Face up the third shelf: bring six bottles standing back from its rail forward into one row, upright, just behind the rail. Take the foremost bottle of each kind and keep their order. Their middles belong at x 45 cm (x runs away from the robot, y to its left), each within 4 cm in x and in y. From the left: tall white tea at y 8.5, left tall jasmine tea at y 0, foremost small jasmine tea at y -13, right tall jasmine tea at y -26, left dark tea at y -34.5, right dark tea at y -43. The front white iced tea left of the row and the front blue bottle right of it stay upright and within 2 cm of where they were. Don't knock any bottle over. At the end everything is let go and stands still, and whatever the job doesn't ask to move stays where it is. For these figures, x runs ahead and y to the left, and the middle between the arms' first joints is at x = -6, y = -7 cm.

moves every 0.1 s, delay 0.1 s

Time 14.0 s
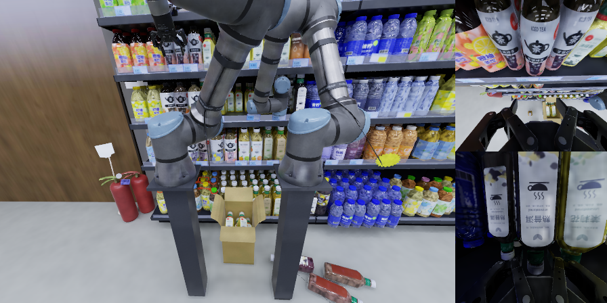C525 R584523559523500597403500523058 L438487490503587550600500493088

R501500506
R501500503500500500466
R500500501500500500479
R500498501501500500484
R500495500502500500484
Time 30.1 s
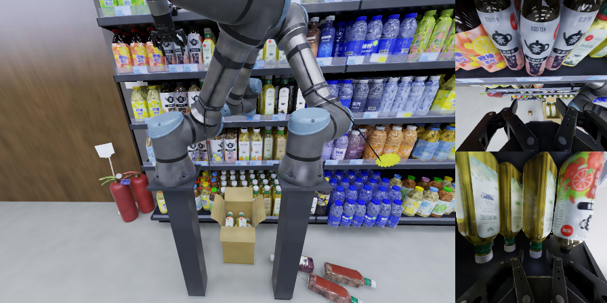C525 R470522538418499558442500418057 L438487490503587550600500493088

R458499523500493500500
R468499518501495500500
R477500513
R485500509501499500460
R489500507500500500460
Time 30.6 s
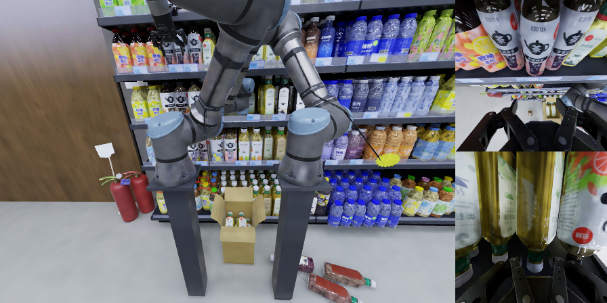C525 R460522544415498552448500415058 L438487490503587550600500493088

R493500505500500500460
R496500503
R498500502500500500466
R499500501500500500479
R499498501501500501484
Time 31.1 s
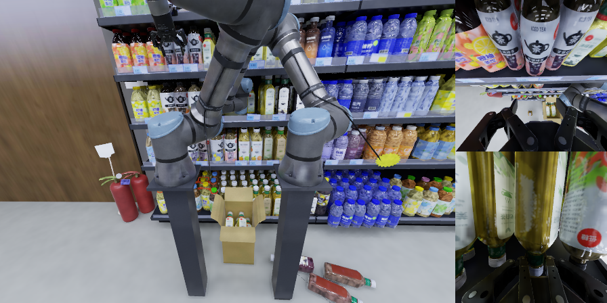C525 R458522545415498552448500415031 L438487490503587550600500493088

R500495501501500502484
R500495501501500502484
R500495500
R500495500
R500496500
R500496500
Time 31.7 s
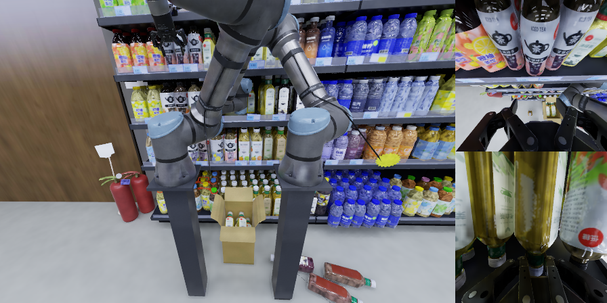C525 R457521546415497552448500415031 L438487490503587550600500493088

R500497500
R501497500
R501498500
hold
hold
hold
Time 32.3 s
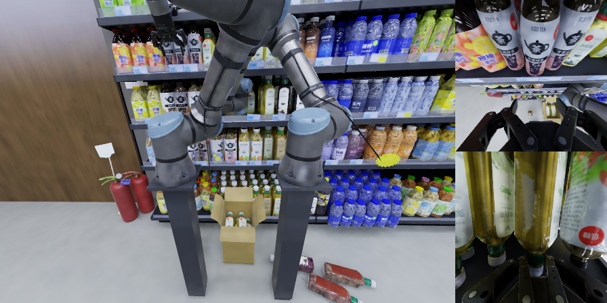C525 R457521546415496552448500415030 L438487490503587550600500493088

hold
R509500500
R518500499
R532499491500501500490
R542499483
R542498469500502501490
R538498458501503501490
R527498450501503501490
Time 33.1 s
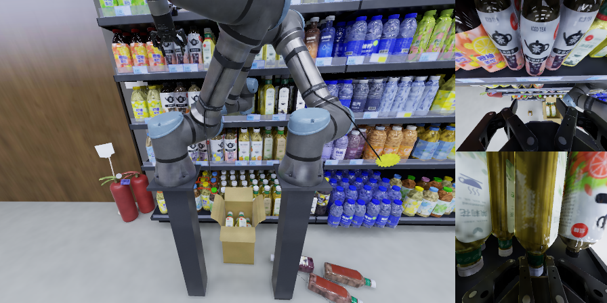C525 R466520542415496553447500415030 L438487490503587550600500493088

R517499447501503501490
R508499456
R503500468
R501501480
R500502489499500499490
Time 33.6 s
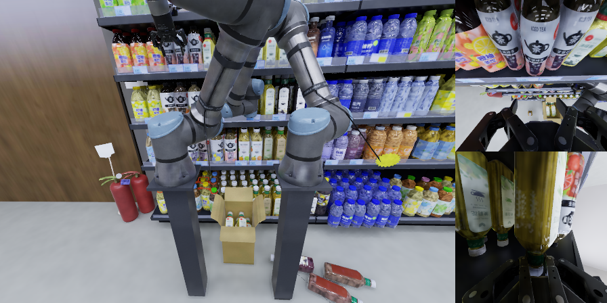C525 R471520529417495555445500416030 L438487490503587550600500493088

R500504494
R500505497
R500505498
R500504498
R499503499
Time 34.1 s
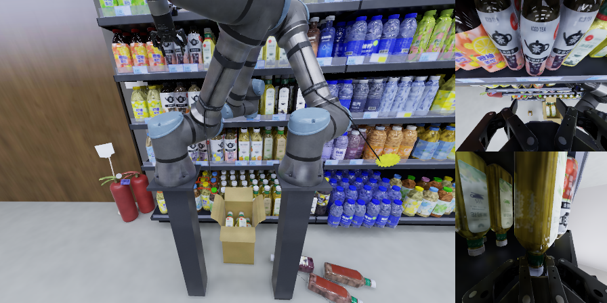C525 R472521527417495555445500416030 L438487490503587550600500493088

R499503499
R499503499
R499503499
R499503499
R500503499
R500503500
R500503500
R500503500
R500503500499500499528
R500504500499500499528
R509502495500501500528
R519500489501502501528
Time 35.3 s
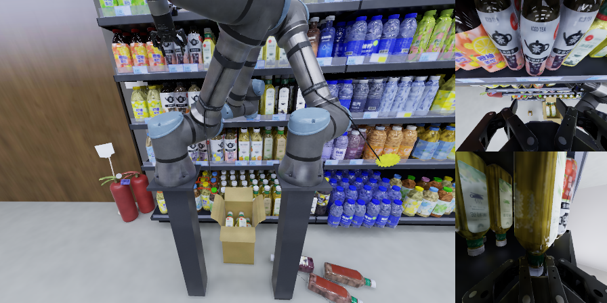C525 R472521526416495555445500416031 L438487490503587550600500493088

R533498489502504502525
R544496492502506503509
R547495503502509503500
R547496515501512502500
R539498531500515500500
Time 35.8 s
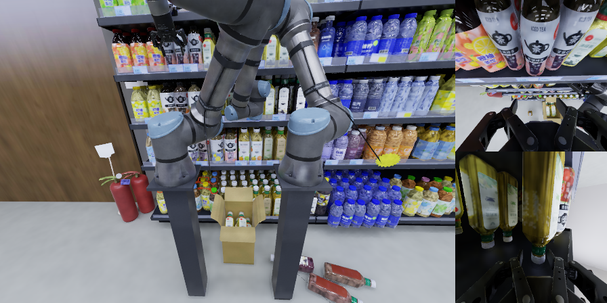C525 R481521524419493558441500419058 L438487490503587550600500493088

R532500544499518499500
R521503564497523497500
R512504580496527496500
R505505581496526497500
R500506576496524497500
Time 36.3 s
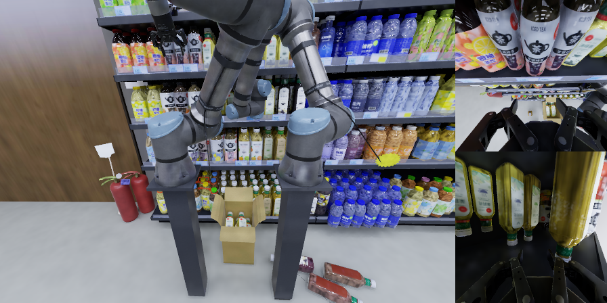C525 R489521539433495574426500432058 L438487490503587550600500493088

R498504557498518498500
R498503540498512499500
R499502524499507499500
R499501513500504499500
R500501507
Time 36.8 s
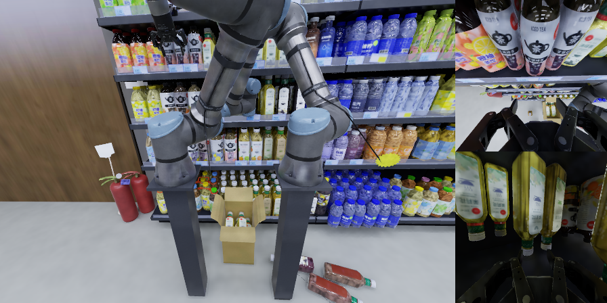C525 R489522555446499584416500446058 L438487490503587550600500493088

R500500503
R500500502
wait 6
R499501506499501500500
R498501512499503500500
R495502525499505500500
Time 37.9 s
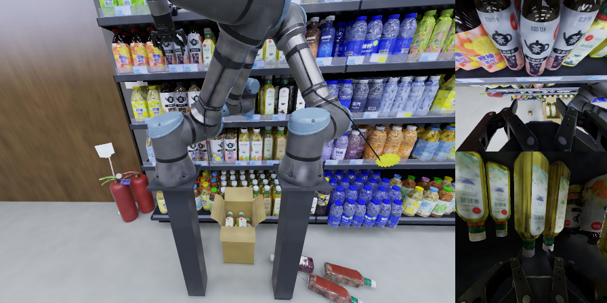C525 R489522557448499585415501448058 L438487490503587550600500493088

R493503536499508500500
R490503540499507500500
R489503540499507500500
R491502531499505500500
R493502522499503500500
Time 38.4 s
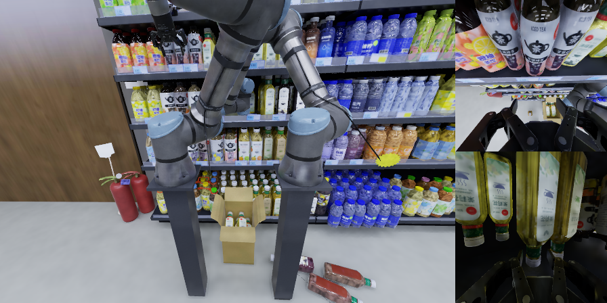C525 R487523566454500589411500454058 L438487490503587550600500493088

R495501515499501500460
R496501510499501500460
R497500507500500500460
R499500504
R500500503500500500466
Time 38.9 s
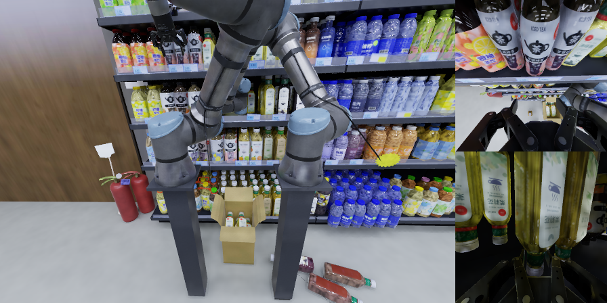C525 R485523571455501589411500455042 L438487490503587550600500493088

R501500502500500500480
R501497501501500500485
R501495501502500501485
R501495500502500501485
R501495500
R500495499
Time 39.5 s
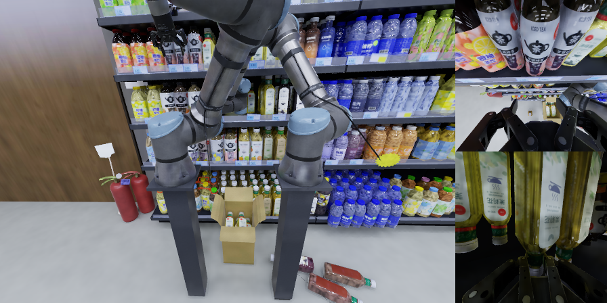C525 R485523572455500589411500455030 L438487490503587550600500493088

R500495499
R500496499
R500496499
R500497500
R500498500
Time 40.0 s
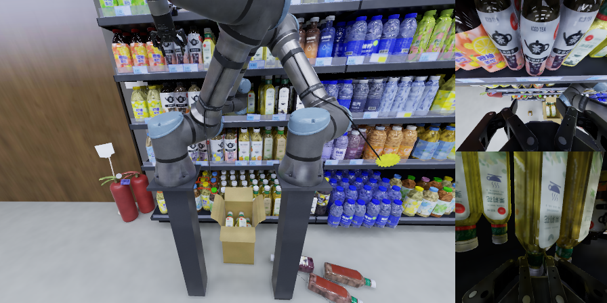C525 R485523572455499589411500455030 L438487490503587550600500493088

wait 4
R506499493
R511499486
R519499470
R526499456501501500490
R528498442502501501490
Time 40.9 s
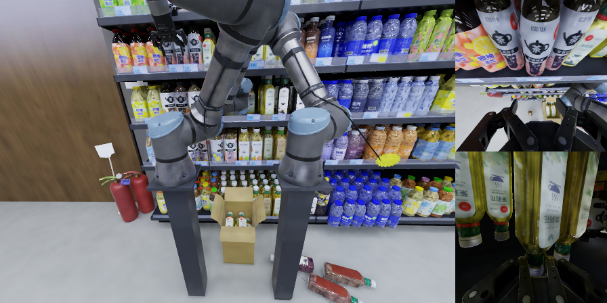C525 R488522568455498589411500455030 L438487490503587550600500493088

R528497431504501502490
R525496424505500503490
R522495420506500503490
R515497421505500503490
R509499423503500502490
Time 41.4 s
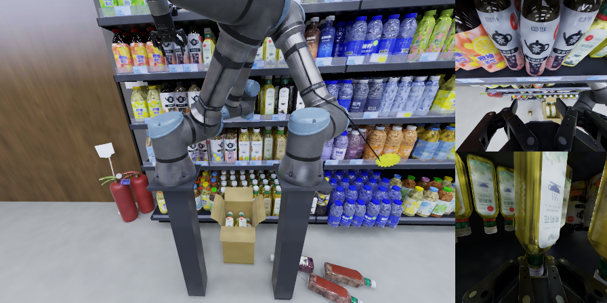C525 R495520548456493589410500456030 L438487490503587550600500493088

R503501433500500500490
R498503443497499498490
R497503460496499498490
R497503474496499498490
R498503485495500497490
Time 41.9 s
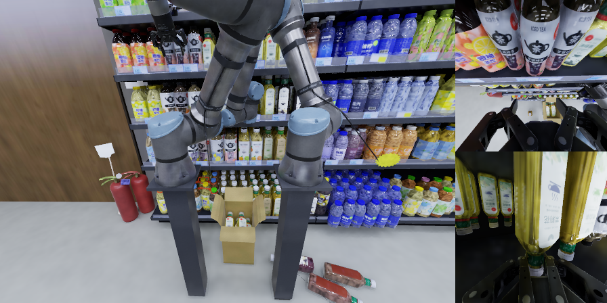C525 R496520529455493589411500455030 L438487490503587550600500493088

R499505492494500497490
R499506496494500497490
R500508498494500497490
R500507499495500498490
R500506499497500498490
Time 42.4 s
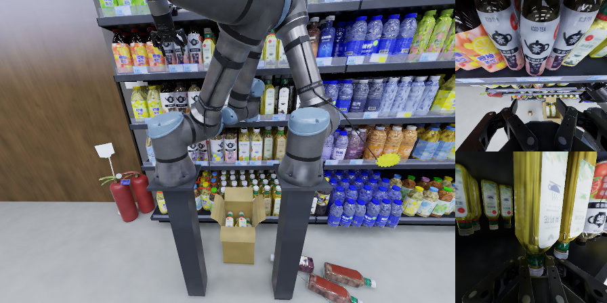C525 R495520527455499589411500455030 L438487490503587550600500493088

R500504499
R500503499
R500503499
R500503500
R500503500
R500503500
R500503500
R500503500
R500503500499500500528
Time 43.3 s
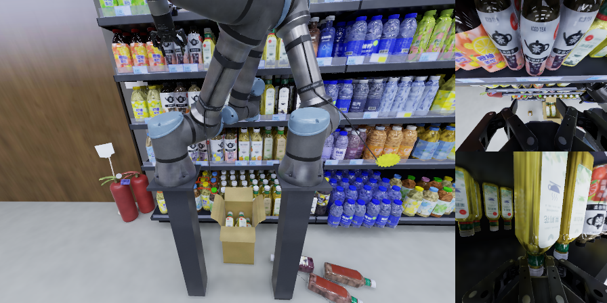C525 R495521527455501589411500455030 L438487490503587550600500493088

R500503500499500500528
R504501492499500500528
R509499484499501500528
R520497477499502499525
R529495472500504500509
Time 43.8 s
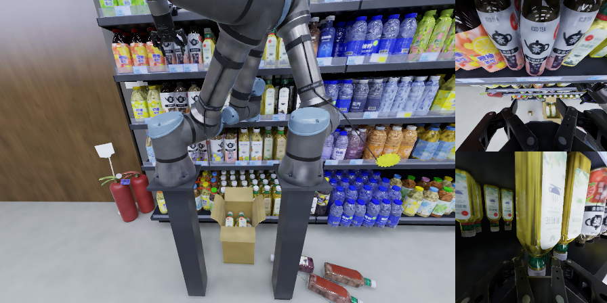C525 R496522525455502590410500455054 L438487490503587550600500493088

R538494479500506500500
R543496487501508500500
R544498502501511501500
R545501514501513501500
R546506534501518501500
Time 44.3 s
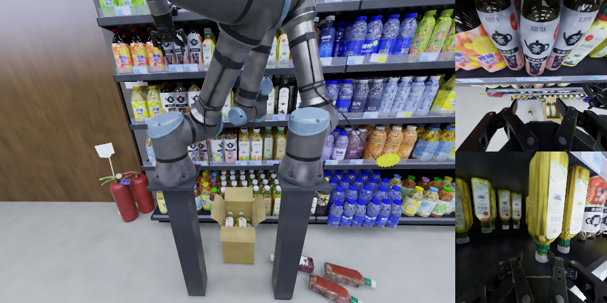C525 R507521520461502592408500461058 L438487490503587550600500493088

R546512551500522500500
R545515566498525500500
R544517576495527499500
R544518580493527499500
R544518582492527499500
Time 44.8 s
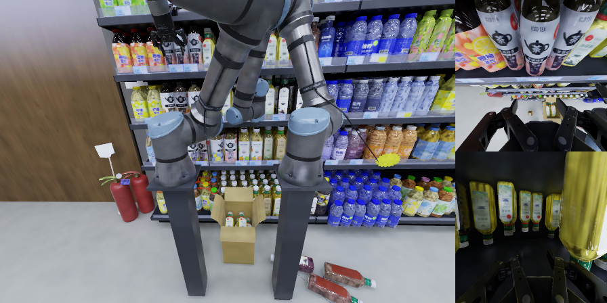C525 R520524535483503598401500483058 L438487490503587550600500493088

R540516573492523500500
R537515563493519500500
R528511546495513500500
R520508531497509500500
R512505518499505500500
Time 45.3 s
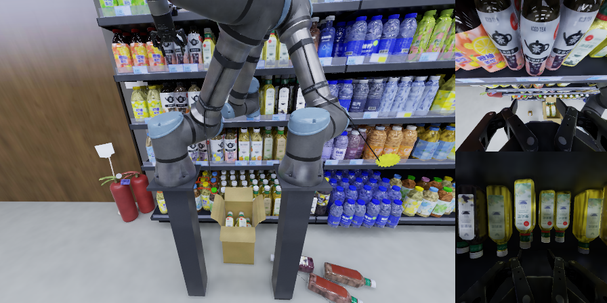C525 R531529555505511599400500505058 L438487490503587550600500493088

R507503510499503500500
R504501505
R502501503
R501500502
hold
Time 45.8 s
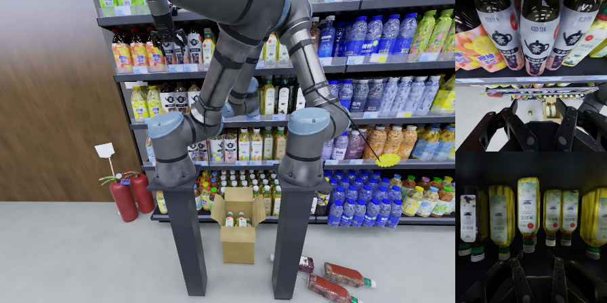C525 R533530558508512599400501508058 L438487490503587550600500493088

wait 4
R503502505
R506505511499501501500
R511510524498503501500
R515515535496504501500
R515516539495504501500
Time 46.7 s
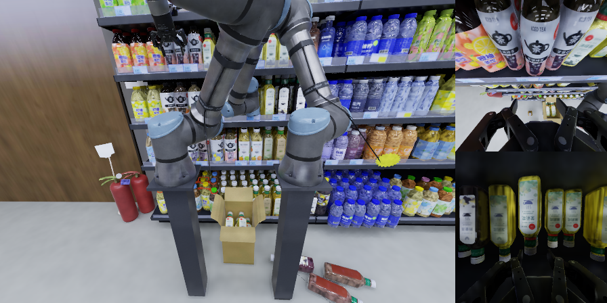C525 R535531561510513599400500510058 L438487490503587550600500493088

R513516540495503500500
R509512531496502500500
R506509522
R503505515498501500460
R502503511499500500460
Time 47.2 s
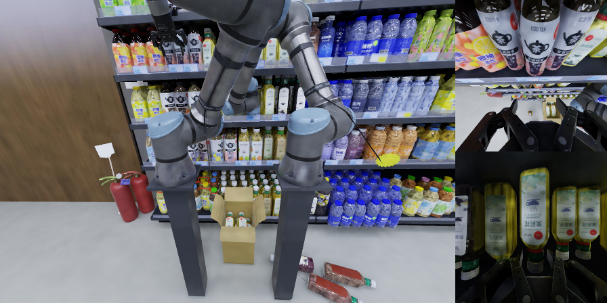C525 R539535571513517598401500513058 L438487490503587550600500493088

R501502507500500500460
R501501505
R500501503500500500466
R500500501500500500481
R500497500501500500485
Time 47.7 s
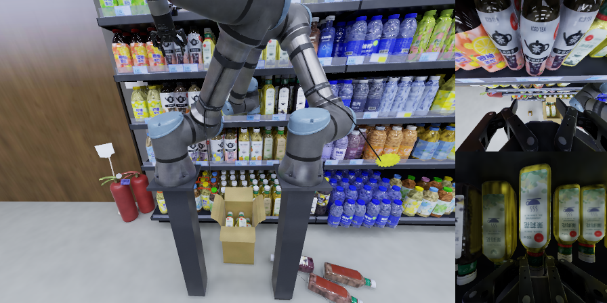C525 R539535573513517598401500513030 L438487490503587550600500493088

R500495500502500500485
R500495500502500500485
R500495500
R500496500
R500497500
R499498500
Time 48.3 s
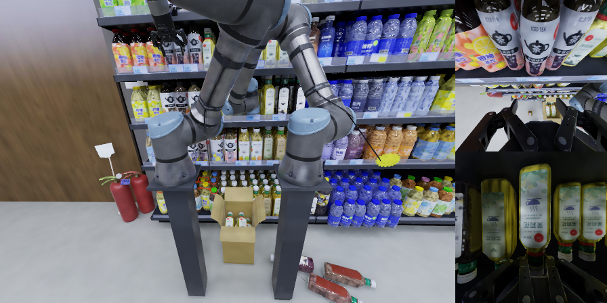C525 R539535573513516598401500513030 L438487490503587550600500493088

hold
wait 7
R497499492
R494499484500499500490
R487498466500498500490
R481496451500497500490
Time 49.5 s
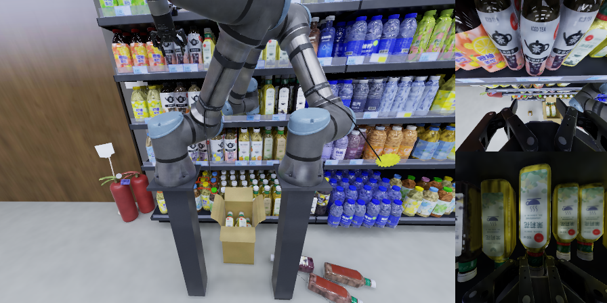C525 R538534572513516598401500513030 L438487490503587550600500493088

R477495438499496500490
R475495429499495500490
R477495423499493500490
R480495420499491500490
R485495418499489500490
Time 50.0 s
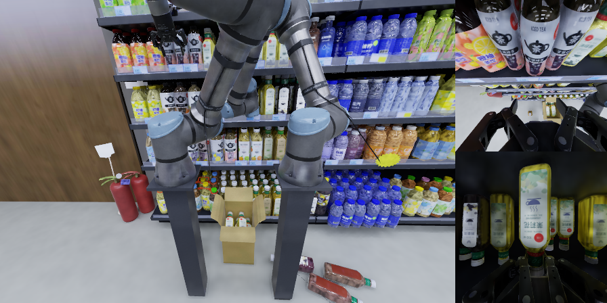C525 R531533554508517598400500508030 L438487490503587550600500493088

R488496417499487500490
R492497425500488500490
R495498434500489500490
R498498452500492500490
R499499467500494501490
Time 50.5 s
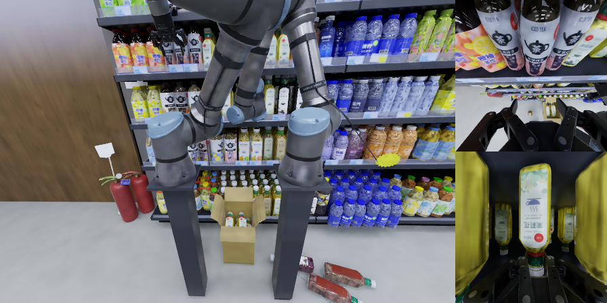C525 R527533531496518598400501496030 L438487490503587550600500493088

R500499480499496500490
R501500489498498500490
R500502494
R500505497
R500505499
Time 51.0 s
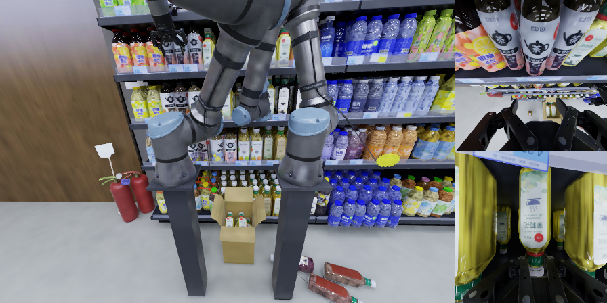C525 R526533525492519598400500492030 L438487490503587550600500493088

R501504499
R501503500
R501502500
R501502500
R500502500
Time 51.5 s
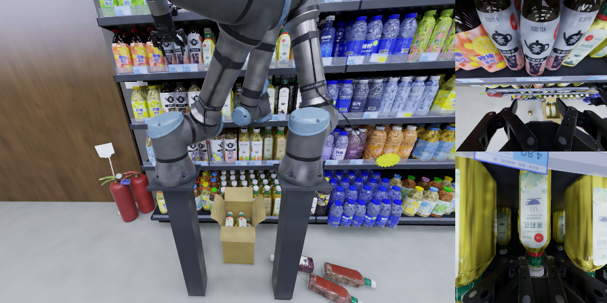C525 R526533525492519598400500492030 L438487490503587550600500493088

R500502500
R500502500
R500502500500500500528
R501502500500500500528
R501502492499500500528
R502501484498500500528
R500501467497501499525
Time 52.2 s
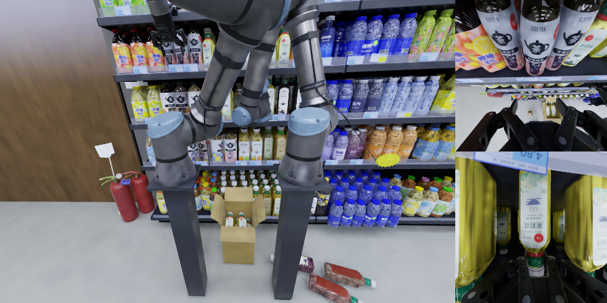C525 R526533524492519598400500492041 L438487490503587550600500493088

R498500452496502500509
R496500448497503499500
R494501448498503500500
R495501460
R497501472
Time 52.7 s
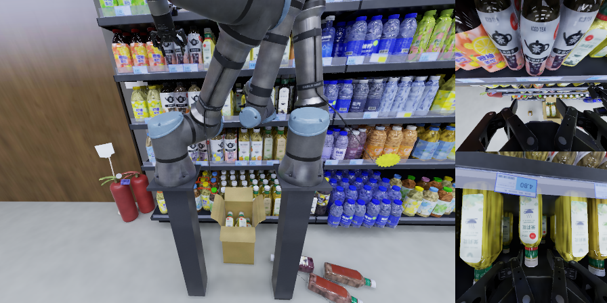C525 R525533512494522597400500494058 L438487490503587550600500493088

R498500483
R500500491
R500500496
R501500498
hold
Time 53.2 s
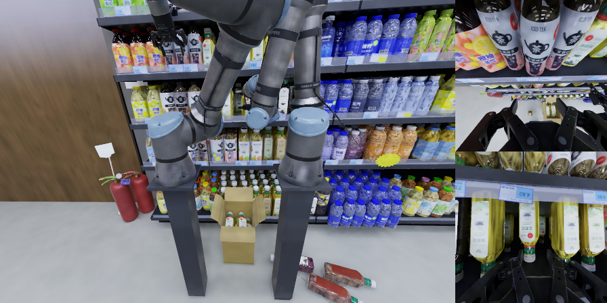C525 R524533506495522597400500495058 L438487490503587550600500493088

hold
hold
hold
hold
hold
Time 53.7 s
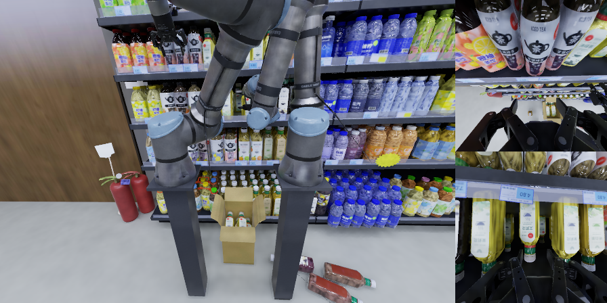C525 R524533506495522597400500495058 L438487490503587550600500493088

hold
hold
hold
hold
hold
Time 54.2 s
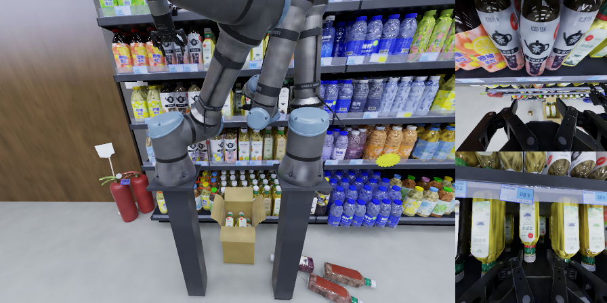C525 R524534506495522597400500495058 L438487490503587550600500493088

hold
hold
hold
hold
hold
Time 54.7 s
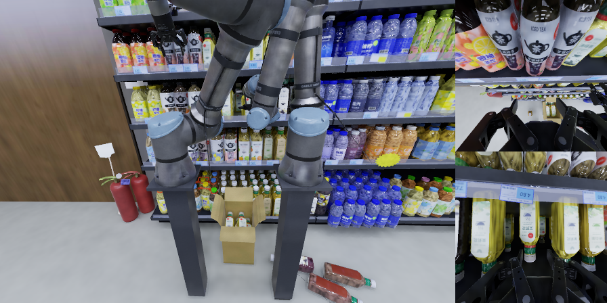C525 R525533506495522597400500495058 L438487490503587550600500493088

done
